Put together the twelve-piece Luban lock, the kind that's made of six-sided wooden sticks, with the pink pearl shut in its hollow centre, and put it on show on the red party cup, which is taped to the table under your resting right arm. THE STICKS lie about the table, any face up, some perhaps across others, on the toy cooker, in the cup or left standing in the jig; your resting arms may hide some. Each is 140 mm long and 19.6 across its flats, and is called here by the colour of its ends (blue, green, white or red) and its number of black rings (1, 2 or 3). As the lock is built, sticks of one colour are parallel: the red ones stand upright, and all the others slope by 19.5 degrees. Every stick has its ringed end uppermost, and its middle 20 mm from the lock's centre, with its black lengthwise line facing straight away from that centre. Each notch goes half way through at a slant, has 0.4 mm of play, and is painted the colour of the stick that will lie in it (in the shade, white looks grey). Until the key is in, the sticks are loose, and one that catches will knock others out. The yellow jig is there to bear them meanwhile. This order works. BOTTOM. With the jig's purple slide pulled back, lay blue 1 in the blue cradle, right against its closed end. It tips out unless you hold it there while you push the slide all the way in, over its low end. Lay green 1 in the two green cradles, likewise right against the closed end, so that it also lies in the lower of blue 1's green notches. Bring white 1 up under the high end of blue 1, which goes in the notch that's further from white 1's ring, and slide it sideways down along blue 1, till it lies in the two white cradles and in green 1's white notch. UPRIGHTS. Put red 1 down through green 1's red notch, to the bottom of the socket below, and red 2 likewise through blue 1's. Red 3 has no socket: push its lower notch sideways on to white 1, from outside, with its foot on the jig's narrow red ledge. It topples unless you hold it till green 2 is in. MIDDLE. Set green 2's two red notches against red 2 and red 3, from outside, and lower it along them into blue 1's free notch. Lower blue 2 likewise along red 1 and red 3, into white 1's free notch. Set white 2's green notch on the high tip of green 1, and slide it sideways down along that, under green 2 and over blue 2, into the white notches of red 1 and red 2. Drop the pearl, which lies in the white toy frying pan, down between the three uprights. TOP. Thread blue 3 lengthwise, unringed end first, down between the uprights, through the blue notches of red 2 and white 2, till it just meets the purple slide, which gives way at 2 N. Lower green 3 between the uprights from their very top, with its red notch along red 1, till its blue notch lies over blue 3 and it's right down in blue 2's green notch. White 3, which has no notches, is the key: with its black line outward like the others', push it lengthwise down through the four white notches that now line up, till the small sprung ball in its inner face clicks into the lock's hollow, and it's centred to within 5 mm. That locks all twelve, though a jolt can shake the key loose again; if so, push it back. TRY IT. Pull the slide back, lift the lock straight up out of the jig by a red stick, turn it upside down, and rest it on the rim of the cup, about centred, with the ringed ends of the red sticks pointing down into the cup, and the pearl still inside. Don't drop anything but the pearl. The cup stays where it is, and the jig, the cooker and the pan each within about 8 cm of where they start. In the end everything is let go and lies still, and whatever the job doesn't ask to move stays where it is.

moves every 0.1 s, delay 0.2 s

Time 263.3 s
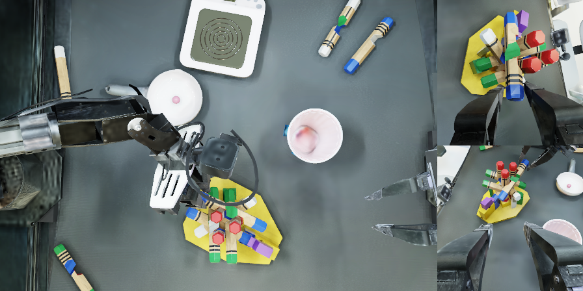C585 R544653233417553484482501598035 L483682235541574446476452416022

hold
hold
L499502500
L500504500500500501490
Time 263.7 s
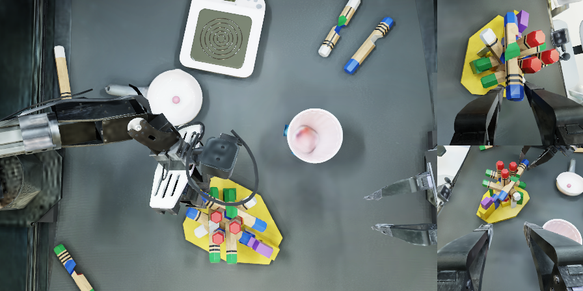C585 R544653233417553484482501598035 L483682235541574446476452416022

L500506499
L500507499
L499505498
L499506498
L499506497
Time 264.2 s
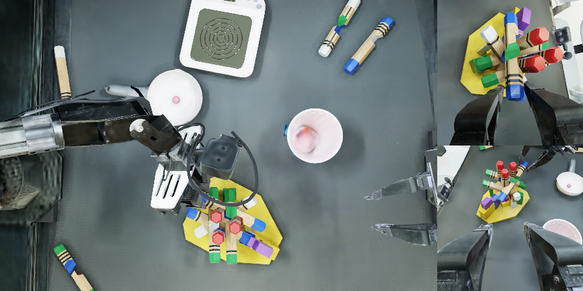C585 R544653233417553484482501598035 L483684235540574446476452416022

L499506498
L498506498499500501490
L498506498
L499506498
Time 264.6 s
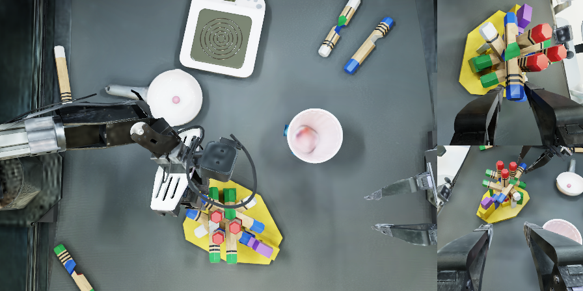C585 R544653233417553484482501598035 L482686234540574446476452416022

L500501499
L500498499500500499490
L500497500
L501497500
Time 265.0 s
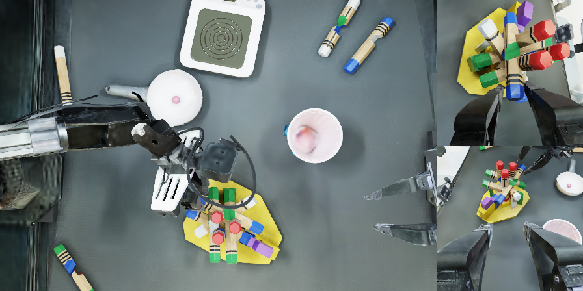C585 R544653233417553484482501598035 L482688234540574446476451416022

L500497500
L500497500
L500497500
L500497500
L500497500
L501498500
L501498500
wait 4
L500503500
L500505499
L499508499
L499510500
L499511500
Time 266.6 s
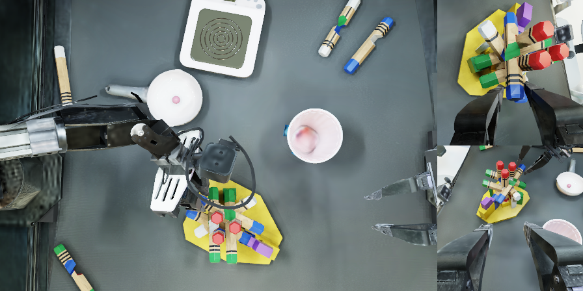C585 R544653233417553484482501598035 L482688233541574446476452416022

L499512500
L499511500
L498510500
L498510501
